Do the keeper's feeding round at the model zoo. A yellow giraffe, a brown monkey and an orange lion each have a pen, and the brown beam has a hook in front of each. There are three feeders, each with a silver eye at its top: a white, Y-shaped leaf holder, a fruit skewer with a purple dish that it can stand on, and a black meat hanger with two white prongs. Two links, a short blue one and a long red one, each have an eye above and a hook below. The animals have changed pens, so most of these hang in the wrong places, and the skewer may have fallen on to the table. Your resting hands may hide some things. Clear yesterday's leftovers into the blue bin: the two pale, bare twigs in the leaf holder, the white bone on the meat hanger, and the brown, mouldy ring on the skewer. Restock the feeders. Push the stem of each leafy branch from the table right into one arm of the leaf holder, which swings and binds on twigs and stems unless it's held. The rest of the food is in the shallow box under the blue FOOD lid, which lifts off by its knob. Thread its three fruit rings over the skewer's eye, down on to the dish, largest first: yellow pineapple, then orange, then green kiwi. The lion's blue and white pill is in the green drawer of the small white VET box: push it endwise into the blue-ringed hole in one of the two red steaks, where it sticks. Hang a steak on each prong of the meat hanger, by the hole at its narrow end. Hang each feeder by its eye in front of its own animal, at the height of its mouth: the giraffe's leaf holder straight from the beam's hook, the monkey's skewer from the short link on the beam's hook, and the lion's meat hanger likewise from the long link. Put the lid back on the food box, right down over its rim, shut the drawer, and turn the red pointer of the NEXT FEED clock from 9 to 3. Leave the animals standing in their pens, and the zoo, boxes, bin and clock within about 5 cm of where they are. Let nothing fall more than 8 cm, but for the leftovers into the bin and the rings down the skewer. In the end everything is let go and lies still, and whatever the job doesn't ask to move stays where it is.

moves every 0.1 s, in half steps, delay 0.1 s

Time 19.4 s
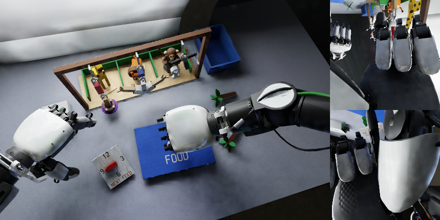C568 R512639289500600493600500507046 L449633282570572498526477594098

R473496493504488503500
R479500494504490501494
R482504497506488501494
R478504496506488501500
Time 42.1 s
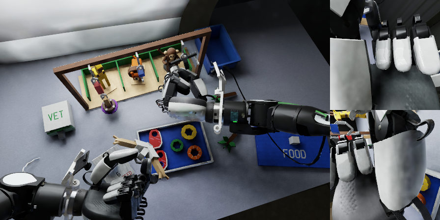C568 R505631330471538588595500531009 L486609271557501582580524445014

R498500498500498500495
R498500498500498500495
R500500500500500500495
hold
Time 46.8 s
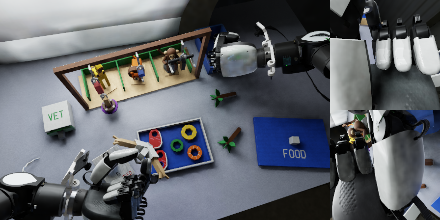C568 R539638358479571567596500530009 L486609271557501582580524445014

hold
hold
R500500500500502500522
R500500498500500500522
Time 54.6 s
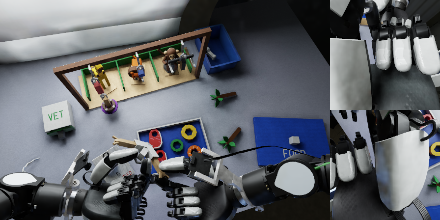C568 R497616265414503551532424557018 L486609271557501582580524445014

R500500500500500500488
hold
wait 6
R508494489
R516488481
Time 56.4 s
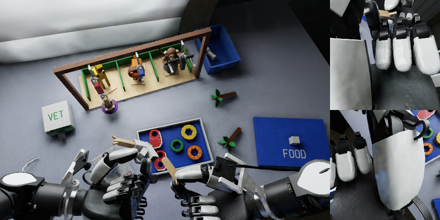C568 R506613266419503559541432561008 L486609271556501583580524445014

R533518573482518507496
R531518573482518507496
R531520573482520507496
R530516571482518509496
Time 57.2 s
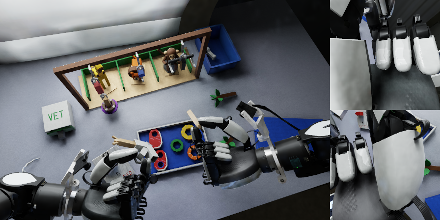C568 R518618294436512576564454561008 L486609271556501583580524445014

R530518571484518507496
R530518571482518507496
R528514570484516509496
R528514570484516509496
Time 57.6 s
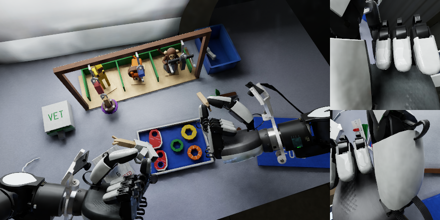C568 R523620308445518582574466557008 L486609271556501583580524445014

R528516570484518509496
R527514572484518509496
R525514572484518507496
R525512572484518509496
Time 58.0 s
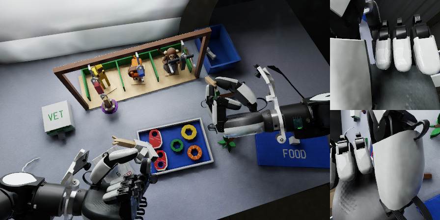C568 R529623321455526585583477551008 L486609271556501583580524445014

R525510572486516510496
R523510571486516510496
R525510574486518510496
R523510573486518510496
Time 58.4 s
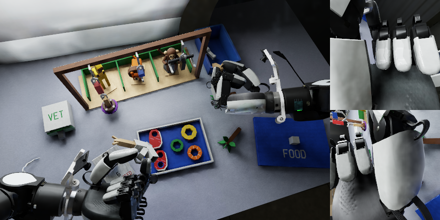C568 R535625335464534587590489542008 L486609271556501583580524445014

R523514571486518510496
R518514566486516508496
R514514557489514506496
R506508542493510505496
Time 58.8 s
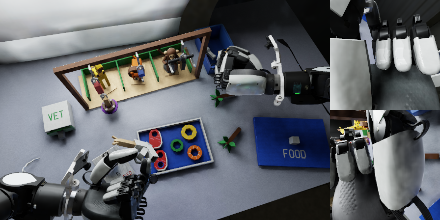C568 R539628348473542586595498531008 L486609271557501583580524445014

R498514530
R494518523
R492520521
R493518517
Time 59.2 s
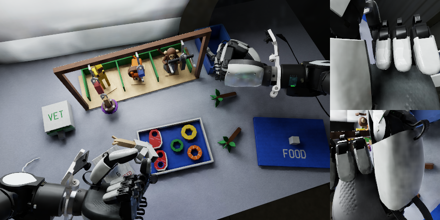C568 R540630353474543587596500529008 L486609271557501583580524445014

R493514513
R496512511
R496512511
R496512511
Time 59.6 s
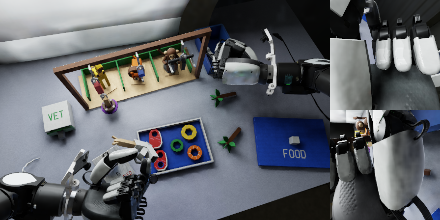C568 R539632355474543587596500529008 L486609271557501583580524445014

R496512509
R497508506
R498504502
hold
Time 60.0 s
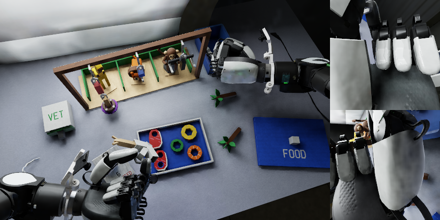C568 R539634357474543587596500529008 L486609271557501583580524445014

hold
R500500500500498500522
R500500500500498500522
R500500500500500500514
R500502500500500500510
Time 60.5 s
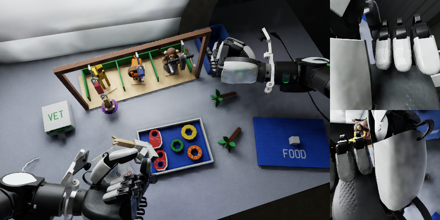C568 R539633357473542586596500530017 L486609271557501583580524445014

R500502500500500500507
R498500500500500500506
R500500500500500500505
R500500500500500500505
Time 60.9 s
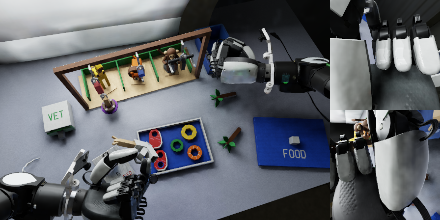C568 R538634356473543586596500530020 L486609271557501583580524445014

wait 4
R507472475
R515446450
R508450436486508501500
R500462443473520501500
R478480441469522500500
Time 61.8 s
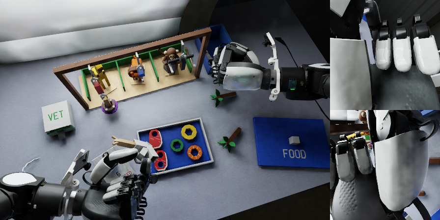C568 R539628347479550584597502523020 L486609271557501583580524445014

R461494436469518500500
R466500453478512500500
R464502455480512500500
R459506450473516501500
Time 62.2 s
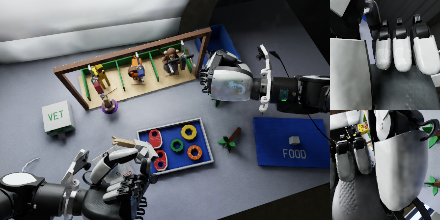C568 R532629337487565575599506512020 L486609271557501583580524445014

R463502457477512502500
R456500453478512500500
R451504448472518499500
R462500462482512501500
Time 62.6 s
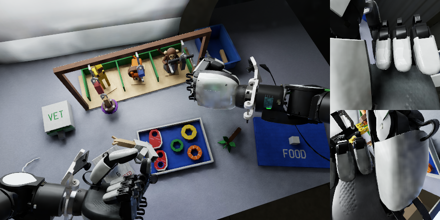C568 R525631328496578563600506498020 L486609271557501583580524445014

R457496459479510502500
R454500455469518500500
R448492454468520498500
R442488452467518500500
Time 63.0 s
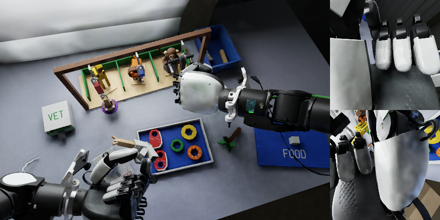C568 R519631321503588547599505484020 L486609271557501583580524445014

R445484457467518500500
R450482462467520500500
R453476467467520500496
R455474469469520500500
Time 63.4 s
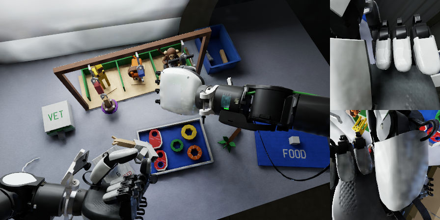C568 R510628314509597524595499468020 L486609271557501583580524445014

R455472467467520500500
R455472467468518498500
R455470467467518500500
R457468470467518500500
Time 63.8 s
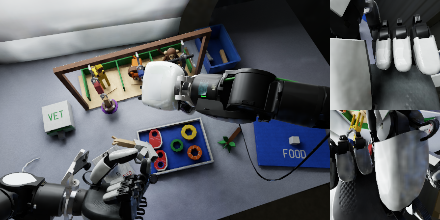C568 R503624306510599498589490456020 L486609271557501583580524445014

R459468470468518498500
R459468470468520496500
R459470470468520496500
R459470470468518496500
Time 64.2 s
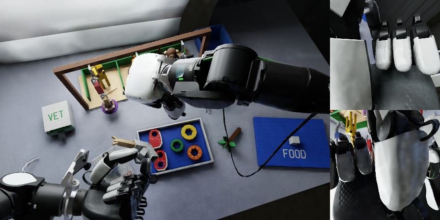C568 R496619299509596472581477447020 L486609271557501583580524445014

R460472472468518496500
R462474475466518496500
R464476477466520496500
R463478481468520496500
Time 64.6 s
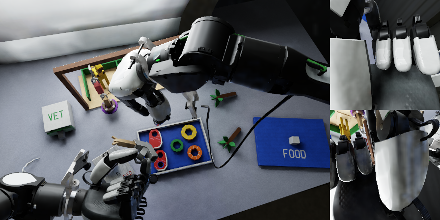C568 R489614293505586448573461443020 L486609271557501583580524445014

R464480483468520496500
R468482486468518496500
R479488492480512496500
R481490494484512497500
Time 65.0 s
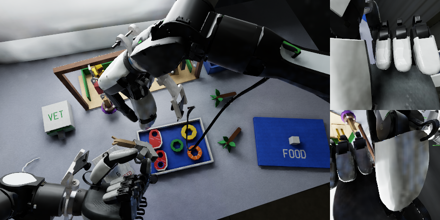C568 R484611290500574433566450444020 L486609271557501583580524445014

R481492492480512496500
R483492493480512498500
R488494498488510498500
R491496494488508498500
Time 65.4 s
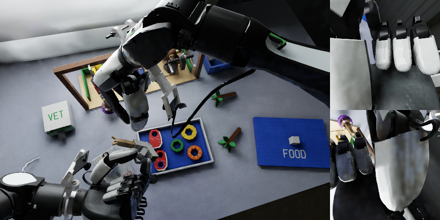C568 R481609289494565424560441445020 L486609271557501583580524445014

R489496492484508497500
R487498492482510497500
R489500494486510497500
R495502495492506499500
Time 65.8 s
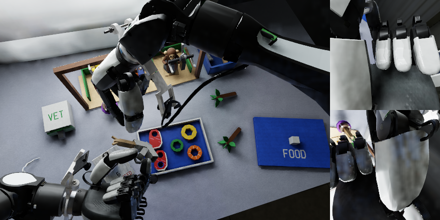C568 R479608287490557419556435448020 L486609271557501583580524445014

hold
hold
hold
R494508487
R490512476
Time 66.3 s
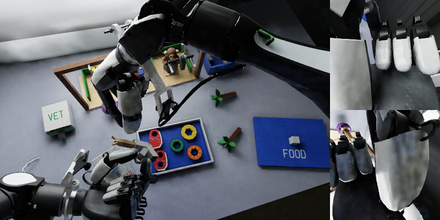C568 R478608287488555418554434448020 L486609271557501583580524445014

R491514472
R493512474
R493510480
R495508483
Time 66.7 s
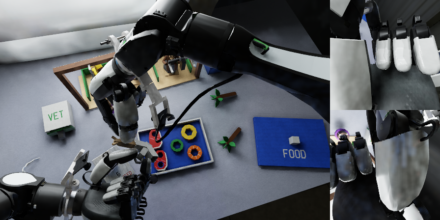C568 R477610282489555417554434448020 L486609271557501583580524445014

R495508483
R495508483
R496506487
R498504489
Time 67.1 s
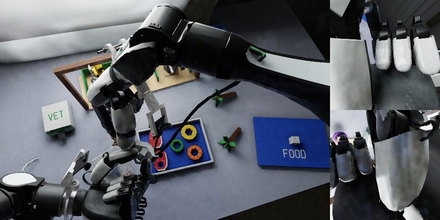C568 R476612280489556418554434448020 L486609271557501582580524445014

R498504491
R498504491
R499502494
R499502494
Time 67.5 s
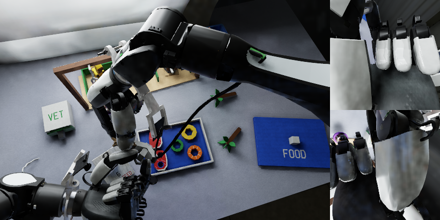C568 R476612280489556418554434448020 L486609270557501582580524445014

R499502494
R499502494
R501502494
R501500494
R499500496
R499500496
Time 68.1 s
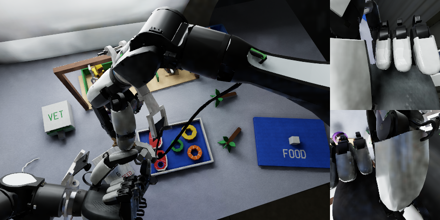C568 R476612280489557418555435447020 L486609270557501582580524445014

R499500496
R499500496
hold
hold
hold
R498500498500500500494
R498500498500500500494
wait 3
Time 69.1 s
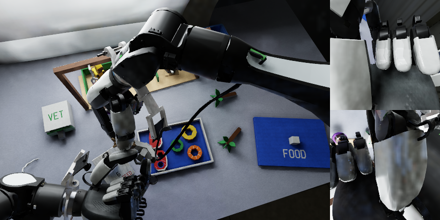C568 R476612279489556418555435448016 L486609271557501582580524445014

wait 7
R497500504
R497500504
R495498503
R497498504
R499498504
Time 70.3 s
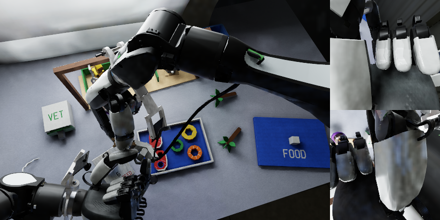C568 R475612279490557418555435448015 L486609271557501582580524445014

R499498504
R499498504
hold
hold
hold
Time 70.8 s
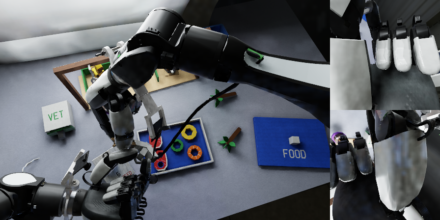C568 R475612279489556418555435448015 L486609271556501583580524445014

R500500502500500500486
R500500502500500500486
R500500502502500500490
R500500502502498500491
